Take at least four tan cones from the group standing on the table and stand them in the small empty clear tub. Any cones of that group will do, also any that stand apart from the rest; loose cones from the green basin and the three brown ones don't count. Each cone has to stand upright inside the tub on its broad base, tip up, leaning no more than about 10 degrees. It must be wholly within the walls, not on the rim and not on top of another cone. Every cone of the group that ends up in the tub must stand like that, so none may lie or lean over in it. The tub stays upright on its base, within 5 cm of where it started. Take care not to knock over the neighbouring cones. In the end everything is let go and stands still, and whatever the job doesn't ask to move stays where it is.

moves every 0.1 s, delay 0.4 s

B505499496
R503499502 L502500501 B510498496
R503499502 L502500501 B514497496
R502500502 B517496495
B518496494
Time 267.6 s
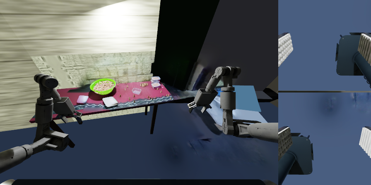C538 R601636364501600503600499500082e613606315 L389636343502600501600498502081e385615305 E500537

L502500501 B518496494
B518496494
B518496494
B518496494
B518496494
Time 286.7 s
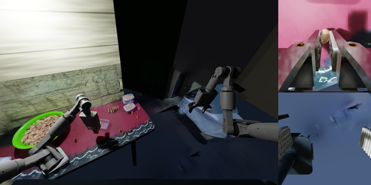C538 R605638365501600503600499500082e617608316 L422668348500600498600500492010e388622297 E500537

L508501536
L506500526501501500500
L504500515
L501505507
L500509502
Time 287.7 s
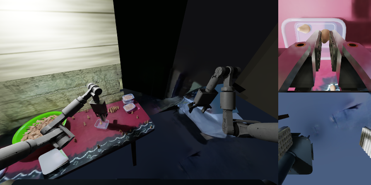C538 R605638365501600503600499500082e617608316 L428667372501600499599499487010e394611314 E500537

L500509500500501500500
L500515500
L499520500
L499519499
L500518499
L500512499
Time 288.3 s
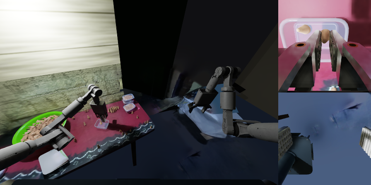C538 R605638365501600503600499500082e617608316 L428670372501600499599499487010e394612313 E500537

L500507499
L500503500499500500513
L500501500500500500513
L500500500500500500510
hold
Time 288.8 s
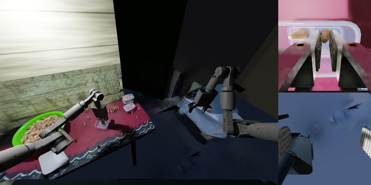C538 R605638365501600503600499500082e617608316 L427678372501600499599499487010e394614311 E500537

hold
hold
hold
L500492500
L500483500
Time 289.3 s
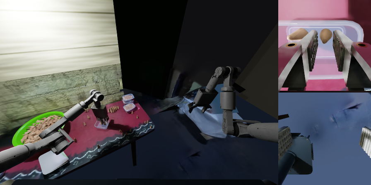C538 R605638365501600503600499500082e617608316 L427679372500600498599499487020e394613311 E500537

L499475502
L497470503
L486479507501499500510
L476490510501499500510
L460496515500498500507
L449499519
L444500521500497500500
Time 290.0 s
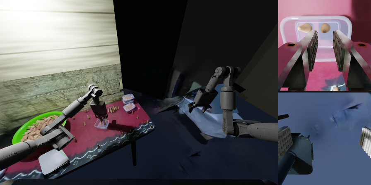C538 R605638365501600503600499500082e617608316 L427669372501600498599499486021e393611313 E500537

L442500522500497500500
L448501518
L456502516500498501500
L470502511
L482501506500498500500
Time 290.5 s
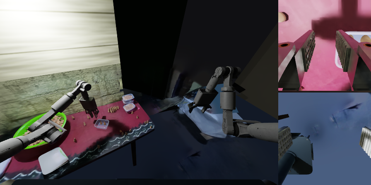C538 R605638365501600503600499500082e617608316 L403667381501600498599499489028e381606316 E500537

L492500503
hold
hold
hold
L501505501
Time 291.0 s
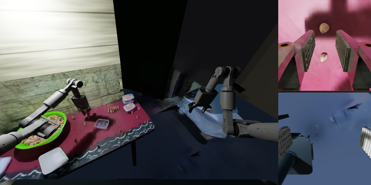C538 R605638365501600503600499500082e617608316 L386668387500600498600499492028e374601318 E500537

L501510502
L501515501
L500519501
L500518500
L500516499
L500512499
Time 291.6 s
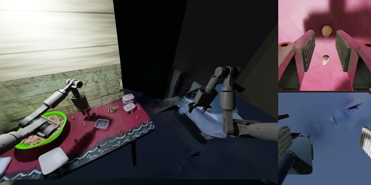C538 R605638365501600503600499500082e617608316 L385670388501600499600499493028e374601318 E500537

L500507499
L500503500500500500479
L500501500500500500479
L500501500500500500487
hold
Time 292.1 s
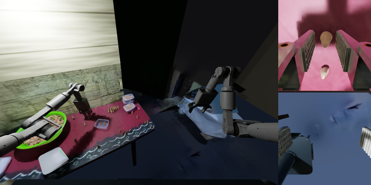C538 R605638365501600503600499500082e617608316 L385678389501600499600499493028e375602317 E500537

hold
hold
L500491500
L500481500
L500472500
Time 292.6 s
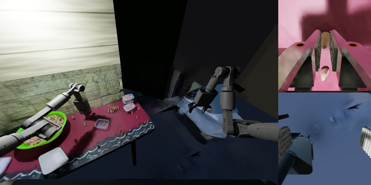C538 R605638365501600503600499500082e617608316 L385678389501600499600499493010e375602317 E500537

L501467500
L509476496
L516486492500501500500
L527494483500502500500
L537499476500502500500
L545502470500503500500
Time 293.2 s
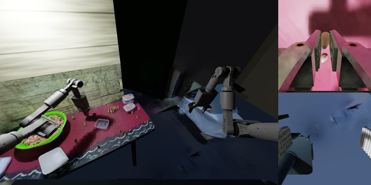C538 R605638365501600503600499500082e617608316 L386667388500600498600500492010e375601318 E500537

L547502469
L542503472500502500500
L535503477500503499500
L524502484
L515502490
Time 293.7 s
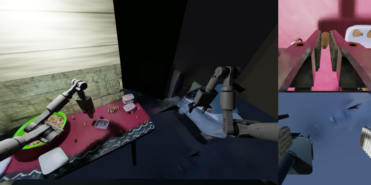C538 R605638365501600503600499500082e617608316 L404664376500600499599500490010e379607314 E500537

L507506496
L501509499
L500506499
hold
hold
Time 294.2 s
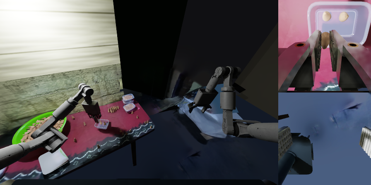C538 R605638365501600503600499500082e617608316 L418665368501600499599499487010e386612310 E500537

hold
L500505499500501501500
L501509498
L501515498
L501520499
L501519499
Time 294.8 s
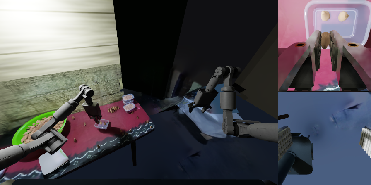C538 R605638365501600503600499500082e617608316 L418667367501600499599499487010e386613309 E500537

L500517499
L499512499
L499507499
L500503500500500500512
L500501500500500500512
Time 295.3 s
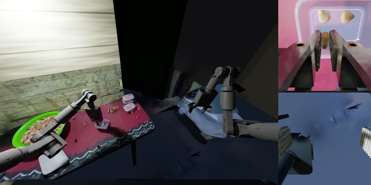C538 R605638365501600503600499500082e617608316 L418676367500600499599500486010e386615306 E500537

L500500500500500500510
hold
hold
hold
L500492500
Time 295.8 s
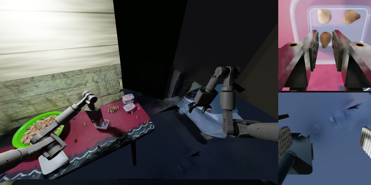C538 R605638365501600503600499500082e617608316 L418679367500600499599500486019e386616305 E500537

L500484500
L501476499
L501470498
L504479489500499499510
L507489479500499499510
L510496463500499500507
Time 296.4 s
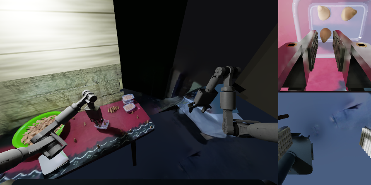C538 R605638365501600503600499500082e617608316 L418675366499600498599500485020e387616306 E500537

L512500451500498500500
L515502446500498500500
L516504442
L514506450500499499500
L511509457500498499500
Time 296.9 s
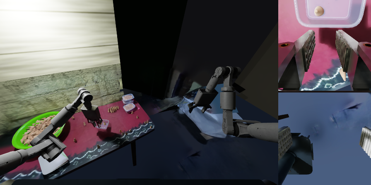C538 R605638365501600503600499500082e617608316 L421666354500600499599500488028e387619302 E500537

L508508471
L505507482
L502503492e494500497
L501500498e493498502
hold
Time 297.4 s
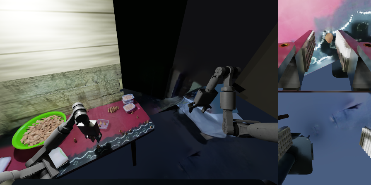C538 R605638365501600503600499500082e617608316 L428669328500600499600500491028e390628285 E500537

hold
hold
hold
L499505502
L498510504
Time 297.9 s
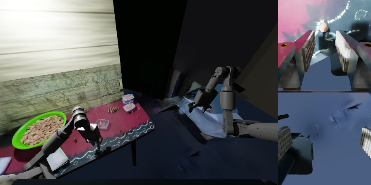C538 R605638365501600503600499500082e617608316 L429670325500600498600500491028e389629282 E500537

L498515502
L499519500
L499518499
L498516499e488499497
L499511499e489498500
L498507500
L500504500500499500480
